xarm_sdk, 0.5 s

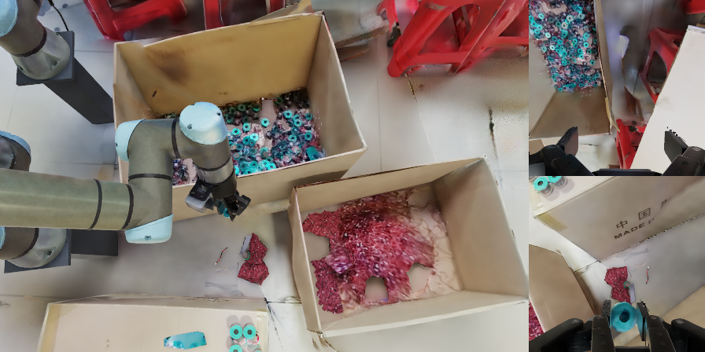R 497 -268 465, 1 -37 -93, -83 51 -22, 29. L 377 318 825, 49 -2 -87, 3 100 0, 88. Camera 571 -405 1304, 3 25 -97, 99 -12 0
right.set_servo_cartesian([497.1, -268.4, 465.4, -166.9, -17.8, -125.8])
right.set_gripper_position(280)
left.set_servo_cartesian([376.8, 318.3, 825.1, -179.7, 29.1, 178.6])
left.set_gripper_position(850)

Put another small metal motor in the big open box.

right.set_servo_cartesian([476.4, -157.8, 544.6, -166.1, -19.4, -126.1])
right.set_gripper_position(5)
